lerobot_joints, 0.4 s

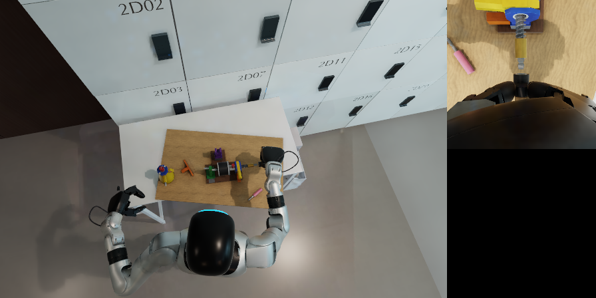R joints -29 -28 12 7 -60 18 40, 364 -173 98, -3 24 -97, 98 20 1, 13, tips -26 76 133, -25 95 126, -55 42 57. L joints 45 42 39 -18 -7 0 -30, 151 288 134, 21 -80 -56, 97 24 2, 29, tips 27 63 128, 31 101 127, 56 43 50. Camera -14 -21 1181, 36 2 -93, 8 -100 1
{"right_j1.pos": -29.2, "right_j2.pos": -28.0, "right_j3.pos": 12.3, "right_j4.pos": 6.5, "right_j5.pos": -60.3, "right_j6.pos": 18.0, "right_j7.pos": 40.5, "right_grip.pos": 14, "right_thumb_x.pos": -25.7, "right_thumb_y.pos": 76.1, "right_thumb_z.pos": 133.1, "right_index_x.pos": -25.4, "right_index_y.pos": 95.2, "right_index_z.pos": 125.5, "right_middle_x.pos": -55.4, "right_middle_y.pos": 41.8, "right_middle_z.pos": 56.7, "left_j1.pos": 44.7, "left_j2.pos": 42.4, "left_j3.pos": 39.4, "left_j4.pos": -17.9, "left_j5.pos": -6.6, "left_j6.pos": -0.2, "left_j7.pos": -29.6, "left_grip.pos": 30, "left_thumb_x.pos": 26.7, "left_thumb_y.pos": 63.0, "left_thumb_z.pos": 128.3, "left_index_x.pos": 31.5, "left_index_y.pos": 101.3, "left_index_z.pos": 127.1, "left_middle_x.pos": 56.3, "left_middle_y.pos": 42.6, "left_middle_z.pos": 50.0}

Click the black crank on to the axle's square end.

{"right_j1.pos": -29.0, "right_j2.pos": -27.2, "right_j3.pos": 12.7, "right_j4.pos": 6.1, "right_j5.pos": -60.8, "right_j6.pos": 18.7, "right_j7.pos": 40.9, "right_grip.pos": 0, "right_thumb_x.pos": -25.7, "right_thumb_y.pos": 76.1, "right_thumb_z.pos": 133.1, "right_index_x.pos": -25.5, "right_index_y.pos": 95.3, "right_index_z.pos": 125.6, "right_middle_x.pos": -55.4, "right_middle_y.pos": 41.8, "right_middle_z.pos": 56.7, "left_j1.pos": 44.7, "left_j2.pos": 42.4, "left_j3.pos": 39.4, "left_j4.pos": -17.9, "left_j5.pos": -6.6, "left_j6.pos": -0.2, "left_j7.pos": -29.6, "left_grip.pos": 36, "left_thumb_x.pos": 26.6, "left_thumb_y.pos": 63.4, "left_thumb_z.pos": 128.2, "left_index_x.pos": 31.3, "left_index_y.pos": 100.8, "left_index_z.pos": 126.9, "left_middle_x.pos": 56.3, "left_middle_y.pos": 42.6, "left_middle_z.pos": 50.0}
